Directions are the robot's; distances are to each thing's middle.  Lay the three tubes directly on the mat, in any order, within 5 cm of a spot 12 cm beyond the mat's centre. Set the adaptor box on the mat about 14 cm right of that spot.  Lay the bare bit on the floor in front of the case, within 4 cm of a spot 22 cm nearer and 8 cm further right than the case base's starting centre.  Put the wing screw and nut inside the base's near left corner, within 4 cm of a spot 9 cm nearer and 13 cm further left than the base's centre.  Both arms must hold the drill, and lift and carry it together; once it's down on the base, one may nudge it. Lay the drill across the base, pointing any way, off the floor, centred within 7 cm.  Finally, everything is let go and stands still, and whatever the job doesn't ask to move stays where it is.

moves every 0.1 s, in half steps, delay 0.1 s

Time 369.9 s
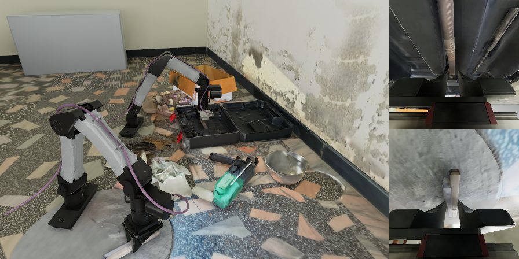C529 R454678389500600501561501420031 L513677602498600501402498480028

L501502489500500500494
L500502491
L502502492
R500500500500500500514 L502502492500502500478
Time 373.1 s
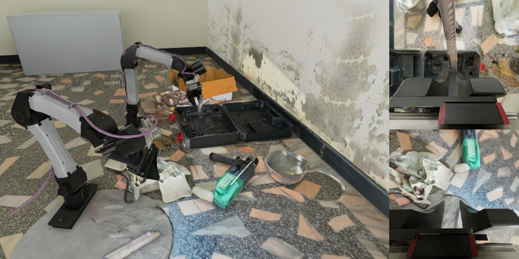C529 R470637430562560551572483433040 L510639550531565431405521477017

R520462595538476494500 L448480406458518508490
R516462595538476494500 L440478408459518511490
R512464593538476496500 L438476409459520511490
R503466595538476499500 L430474415461520512490
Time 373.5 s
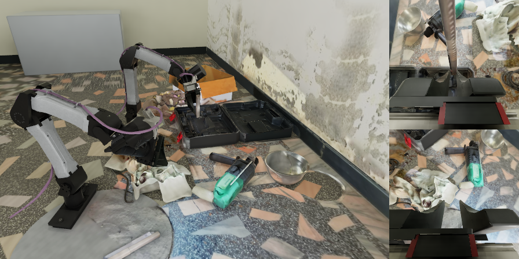C529 R475631443559547566579485440040 L507638535525552418403517481017

R493476597538474503500 L422476419462522515490
R486480596538474505500 L417478424462522515490
R479480597537472507500 L412478430463522515490
R475482597536470509500 L405482435466524519490
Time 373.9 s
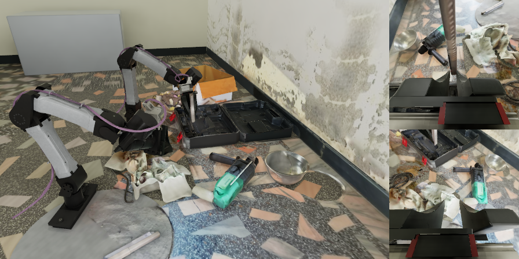C529 R477627456552533579585487449040 L500636521516536408402514488017

R471484591532472511500 L406484443471522519490
R463488589531470513500 L402484450472524520490
R458490591531468513500 L399486457472524520490
R458494577529470514500 L409490469478522518490
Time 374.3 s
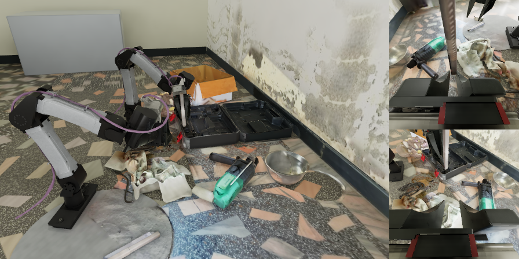C529 R475623471541518590591488461040 L489634510505521402401511497017

R450500576527470518500 L402494472480522522490
R445502576527468518500 L400494473480522519490
R450506560521474521500 L414496485485520517490
R446512556517474524500 L410500489486520520490
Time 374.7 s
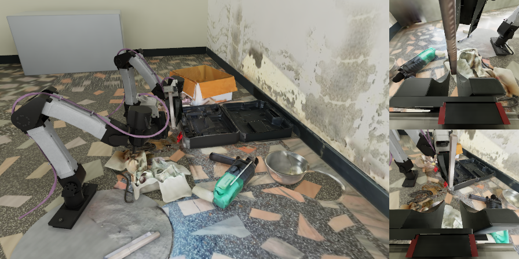C529 R469621482527506596596490474040 L477633503494510401400506507017

R445508558518472518500 L407498490484520514490
R452508548514476518500 L417504493489518517490
R471516550506484523500 L445512502499512520490
R488510552502492519500 L473510509502506514490
